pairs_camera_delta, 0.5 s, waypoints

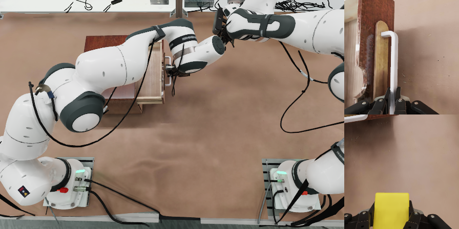R 209 -335 1030, -38 25 89, 18 -92 33, 51. L -9 -195 1008, -48 10 87, 88 14 46, 12. Camera 1042, -2 -33 -95

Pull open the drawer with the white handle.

R: position x=+1 y=+6 z=-19 rotation rx=+1.0 ry=+1.6 rz=-1.1 grip=-41 | L: position x=+1 y=+2 z=+5 rotation rx=-1.5 ry=-0.5 rz=+0.1 grip=-12
